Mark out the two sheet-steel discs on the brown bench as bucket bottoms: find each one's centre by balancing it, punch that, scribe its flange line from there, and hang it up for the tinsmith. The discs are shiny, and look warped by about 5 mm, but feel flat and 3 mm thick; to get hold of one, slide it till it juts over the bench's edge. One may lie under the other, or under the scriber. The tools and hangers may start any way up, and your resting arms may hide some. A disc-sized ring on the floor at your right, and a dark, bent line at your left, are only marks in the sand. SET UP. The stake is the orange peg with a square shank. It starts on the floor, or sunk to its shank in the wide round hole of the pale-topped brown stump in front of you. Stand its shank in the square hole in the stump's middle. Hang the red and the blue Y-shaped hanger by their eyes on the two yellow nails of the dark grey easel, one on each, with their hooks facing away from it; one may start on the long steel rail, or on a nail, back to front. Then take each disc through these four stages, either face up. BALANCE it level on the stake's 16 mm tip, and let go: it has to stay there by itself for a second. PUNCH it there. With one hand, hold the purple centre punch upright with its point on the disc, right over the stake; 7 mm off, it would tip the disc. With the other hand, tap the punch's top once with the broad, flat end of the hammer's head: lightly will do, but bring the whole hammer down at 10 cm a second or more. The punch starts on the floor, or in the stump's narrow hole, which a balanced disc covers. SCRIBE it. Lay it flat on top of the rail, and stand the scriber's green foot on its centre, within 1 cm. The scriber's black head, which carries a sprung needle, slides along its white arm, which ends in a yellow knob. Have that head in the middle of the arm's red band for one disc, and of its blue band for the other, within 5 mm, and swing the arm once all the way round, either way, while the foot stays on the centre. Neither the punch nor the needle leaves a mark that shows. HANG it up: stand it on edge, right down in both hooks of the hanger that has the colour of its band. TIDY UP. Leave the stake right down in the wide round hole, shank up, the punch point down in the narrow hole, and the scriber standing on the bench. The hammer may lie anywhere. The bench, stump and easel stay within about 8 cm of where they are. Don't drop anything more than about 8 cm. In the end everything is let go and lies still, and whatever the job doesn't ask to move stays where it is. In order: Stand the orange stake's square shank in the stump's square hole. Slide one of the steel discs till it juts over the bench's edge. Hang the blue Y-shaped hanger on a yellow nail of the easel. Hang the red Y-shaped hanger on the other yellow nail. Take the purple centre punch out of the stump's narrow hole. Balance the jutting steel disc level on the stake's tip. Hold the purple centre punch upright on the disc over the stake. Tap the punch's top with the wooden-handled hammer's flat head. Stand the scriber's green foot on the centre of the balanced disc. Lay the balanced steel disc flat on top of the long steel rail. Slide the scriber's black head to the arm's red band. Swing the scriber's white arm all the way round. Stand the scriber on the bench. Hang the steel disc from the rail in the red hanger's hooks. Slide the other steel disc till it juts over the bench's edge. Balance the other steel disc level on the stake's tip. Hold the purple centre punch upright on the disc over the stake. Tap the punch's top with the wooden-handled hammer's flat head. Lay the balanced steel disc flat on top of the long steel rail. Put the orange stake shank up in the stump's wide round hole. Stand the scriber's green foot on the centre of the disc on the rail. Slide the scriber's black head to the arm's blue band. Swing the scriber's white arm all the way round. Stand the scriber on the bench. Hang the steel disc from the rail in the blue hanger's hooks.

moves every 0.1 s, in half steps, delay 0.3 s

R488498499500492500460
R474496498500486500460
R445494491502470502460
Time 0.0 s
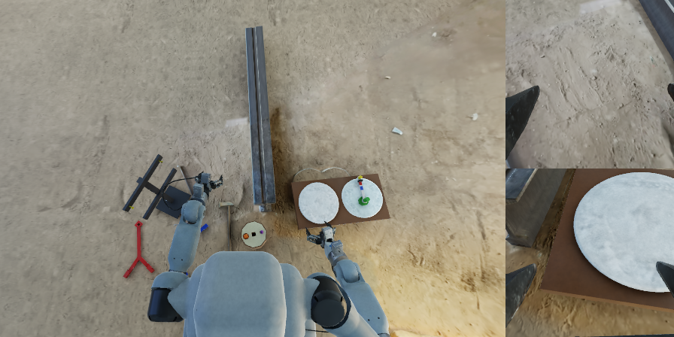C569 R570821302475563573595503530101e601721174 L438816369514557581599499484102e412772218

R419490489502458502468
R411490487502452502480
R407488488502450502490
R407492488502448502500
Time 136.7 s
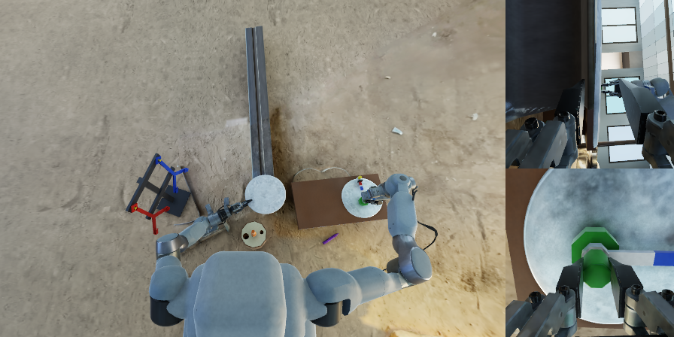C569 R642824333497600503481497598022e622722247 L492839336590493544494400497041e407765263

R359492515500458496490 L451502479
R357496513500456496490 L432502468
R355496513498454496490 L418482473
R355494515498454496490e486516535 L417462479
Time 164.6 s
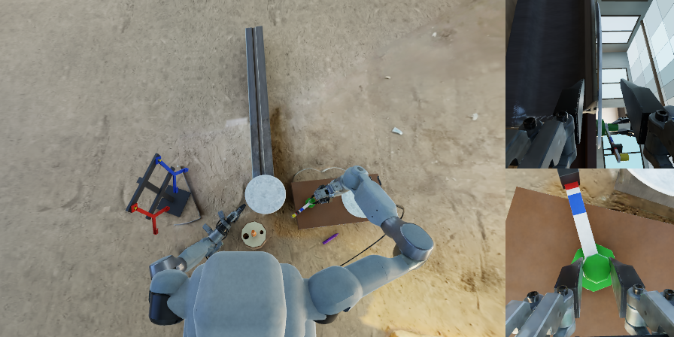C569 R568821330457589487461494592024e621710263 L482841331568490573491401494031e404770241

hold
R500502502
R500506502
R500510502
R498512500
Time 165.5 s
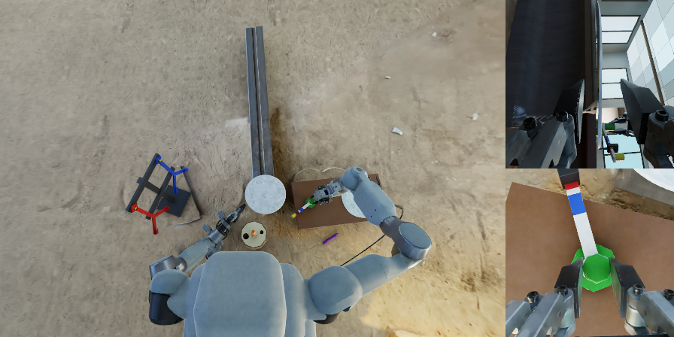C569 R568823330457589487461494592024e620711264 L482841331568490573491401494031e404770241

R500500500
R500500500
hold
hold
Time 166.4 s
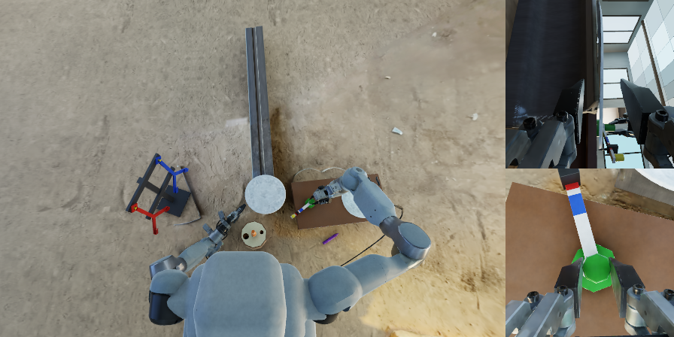C569 R568824330456589487461494592024e620711264 L482841331568490573491401495031e404770242

L526492534
L522492529
L515492523
L509494515
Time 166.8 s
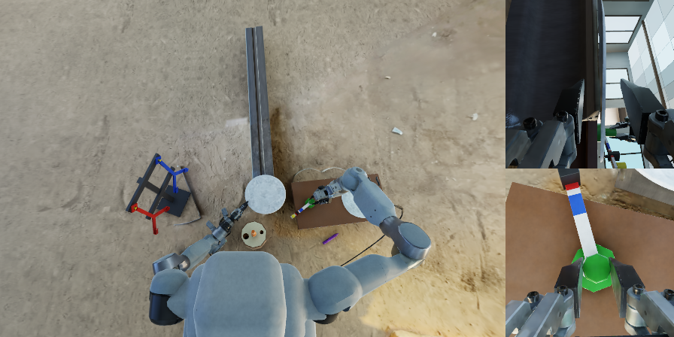C569 R568824330457589487461494592024e620711264 L488840336568490573491401495031e407771244

L505496514
L502498508500502500469
L500498506500502500469
L500498504500500500480
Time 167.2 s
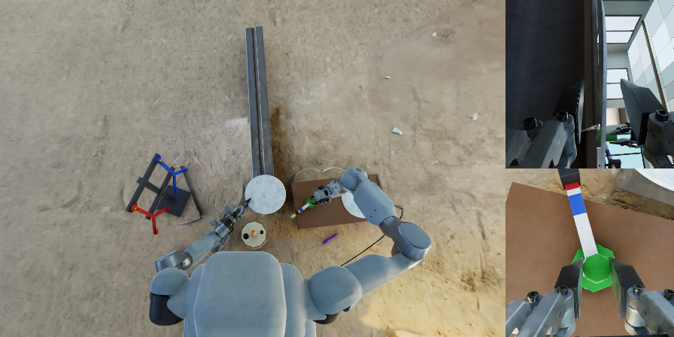C569 R568824330457589487461494592024e620711264 L490840339568490573491401495031e409771246

hold
hold
hold
hold
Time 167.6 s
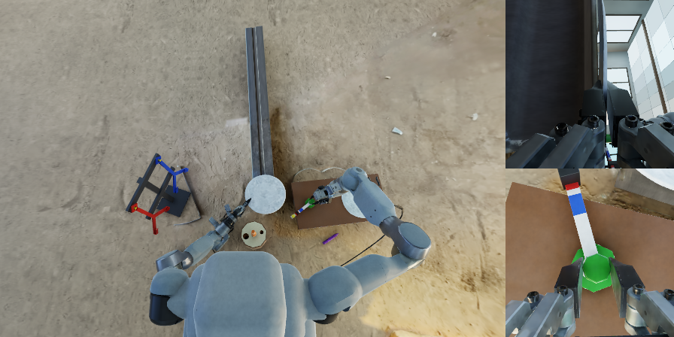C569 R568824330457589487461494592024e620711264 L490840340568490573491401495003e408770246

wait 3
R500500500500498500521 L498486502
R500500500500498500521 L498472502
R500500500500500500518 L488444495502500502498
R500498500500500500506 L479424487504500504498
R500486498 L438424474511498515498
R500476498 L409434462514498527498
R506456502 L387446453514498535498
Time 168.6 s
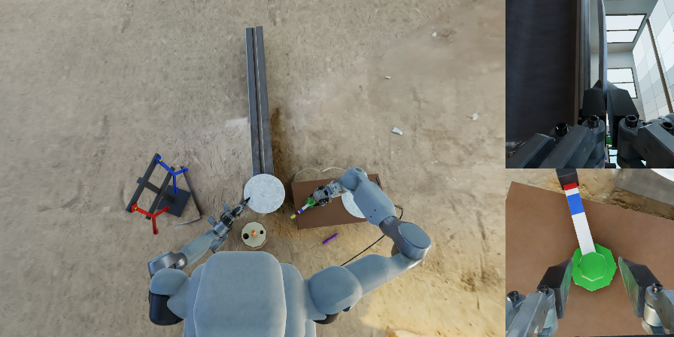C569 R568824330457589487461494592043e620710264 L486833340568494573496400495003e397765243

R510440505 L387444453516496535498e398416440
R535452520 L393442453516496533498e414412441
R554472531502502498500 L389446453514496533498
R585502547507510486500 L385450455516498535498
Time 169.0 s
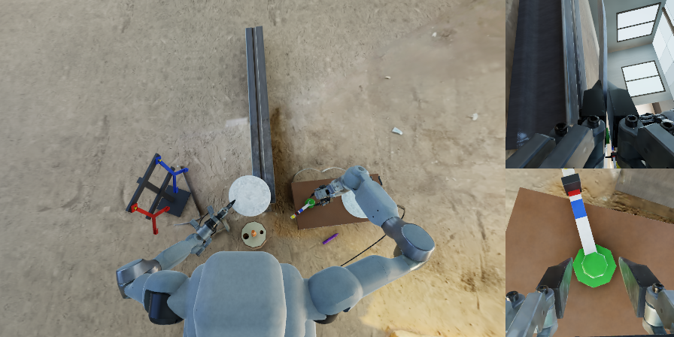C569 R570817330457589487461495592043e621709263 L464823332566503575522404485003e375750234

R600516560513516477500 L385454455516498535498
R606524564514518473460 L385464453514498537498
R610526563514518473460 L385470453514496537498
R608528563512520473468 L383476453514496537498e469414480
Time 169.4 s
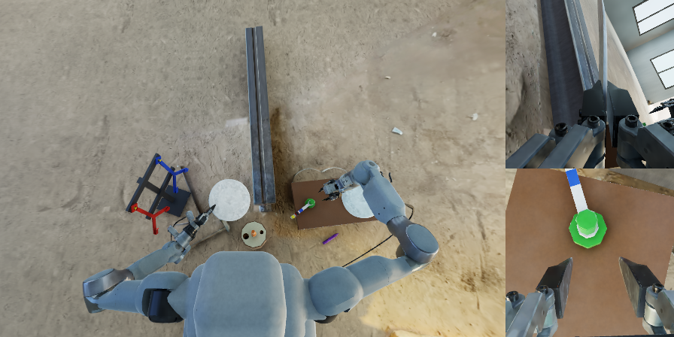C569 R585815338464593493465493593043e622707263 L439815324562512578546415476003e360731227

R610528563512520473487e489522513 L383482451514498537498e477422483
R610528563514518473500e487526515 L383490453514496537498
R608528561514520475500 L387494457512498537498
R608530559512520473500 L401500458510498531498
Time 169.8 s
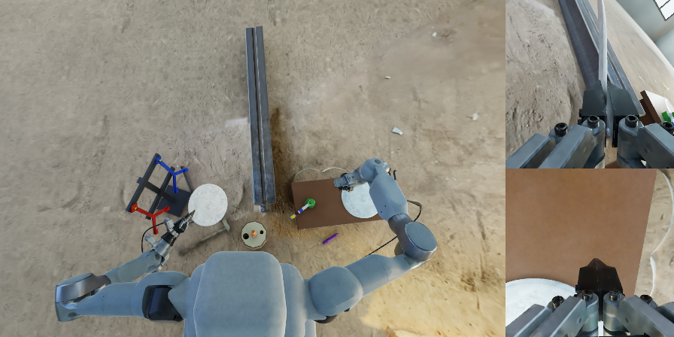C569 R607820352484598507475489596000e620708265 L414810315555520581569434470003e353713224

R610530559512520471500 L408500464510498529498
R593534548511516477500 L404498468512494529498
R578536537509514481500 L396496468512494529498
R547538515503508490500 L394496469512494529498
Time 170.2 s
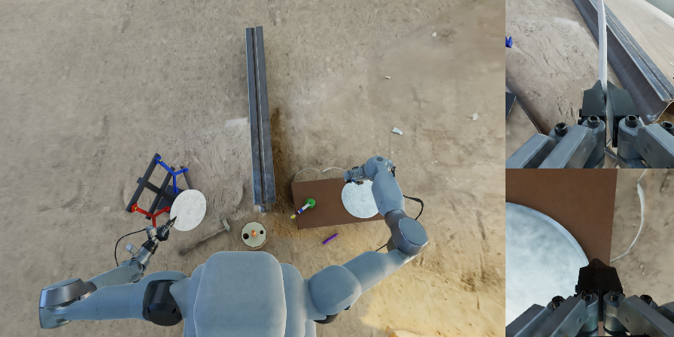C569 R626825364502599517484484597000e617712269 L396809308550524583581452466003e351705220

R520538501 L400496468512496529498e529514418
R508528496 L396498472510494527498
R504520496 L393498481510494527498
R502510496 L418500495507498518498e526534460
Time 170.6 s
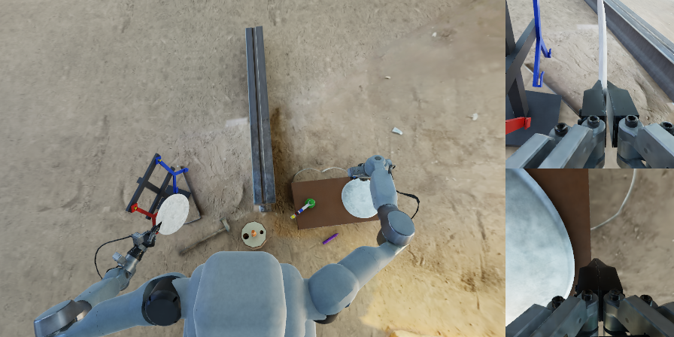C569 R638832371513597522490479597000e612717275 L376809301542527587590474465003e355706203

R500506496 L438502508504498506498e526544470
R500504496 L461496514
R502502496 L473494514
R500502496 L488498505e513518485
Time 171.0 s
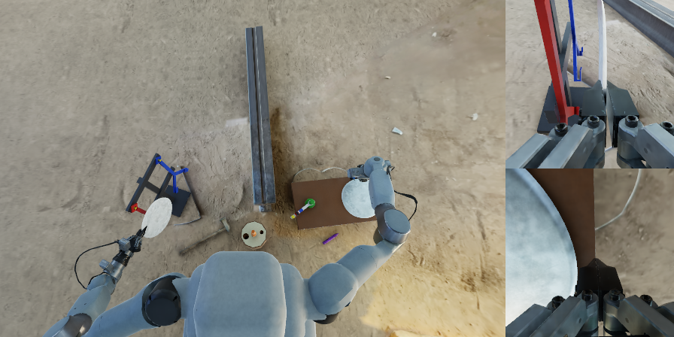C569 R639834371513597522490480597000e611718277 L360810298537528589593486466003e360711195

L494500502e513516483
L496496502
L498494504
hold
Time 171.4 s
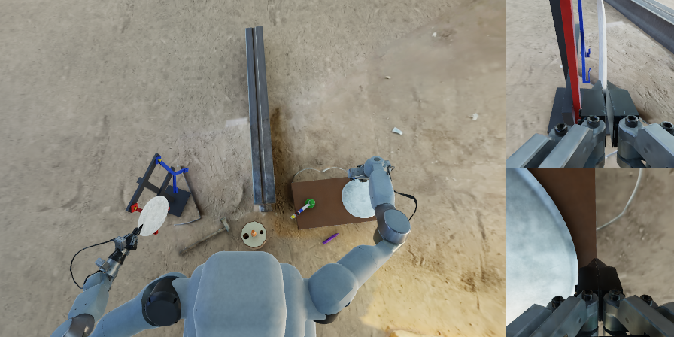C569 R639835370513597521490480597000e611718277 L357811300536528589593486466003e362715193

hold
hold
hold
hold
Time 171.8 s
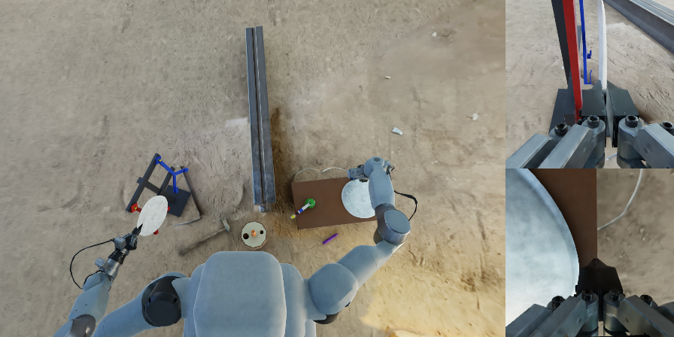C569 R639835370513597521490480597000e611718276 L356810300536527589593487466003e362716192

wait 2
L494502502
L490502507
L487504509e519526485
L489504509500498502498e525534478
L481498513
L481496515
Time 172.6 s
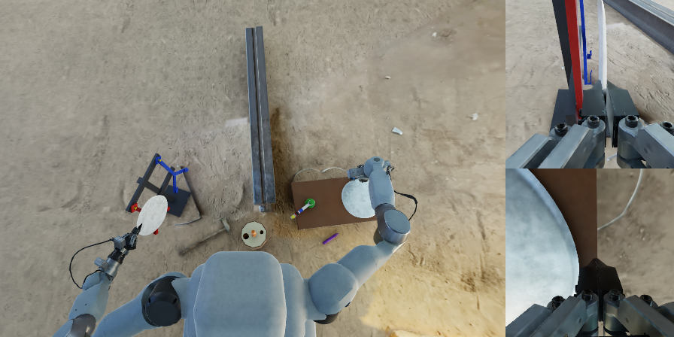C569 R639835370513597521490480597000e611718276 L356811301537528588593486465003e363717192

L485500513e516526495
L487504511e520532493
L483498513
L487502511
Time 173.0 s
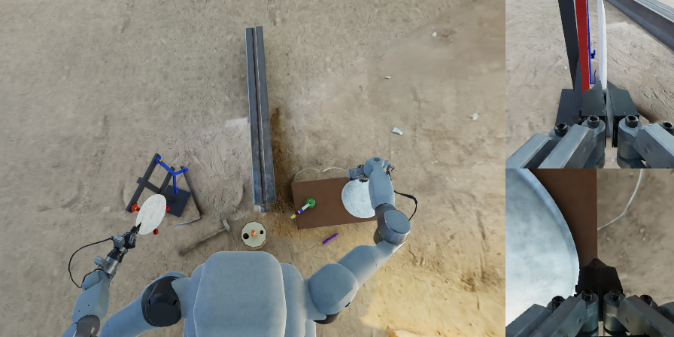C569 R639835370513597521490480597000e611718276 L354811302537528589593487466003e366722190

L494510506
L498512502e520526493
L500512500e523530491
L494508504
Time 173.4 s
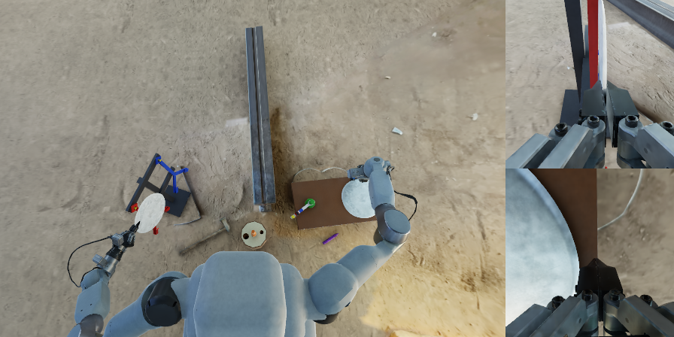C569 R639835370513597521490480597000e611718276 L352812304536527589593488466003e369727190

L494508506
L498512502
L500516500e518524497
L500514500e520526495
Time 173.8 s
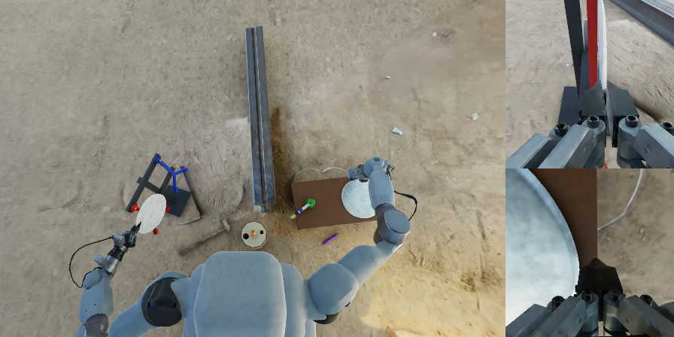C569 R639835370513597521490480597000e611718276 L352814304536527589593488466003e371731190

L496510504
L496510504
L500512502
L500514500
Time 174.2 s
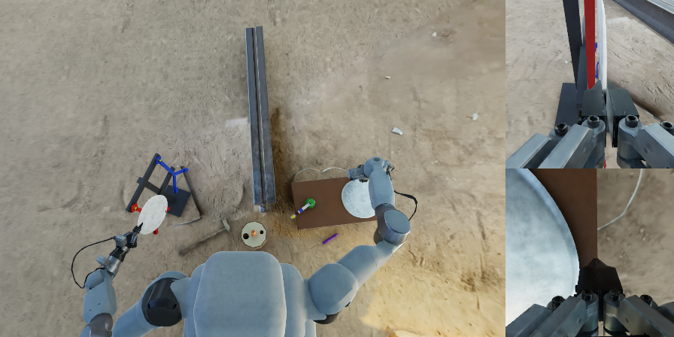C569 R639835370513597521490480597000e611718276 L353817303536528589593487467003e374735190

L500516500e516522501
L502514500e520524499
L498512502
L496510504
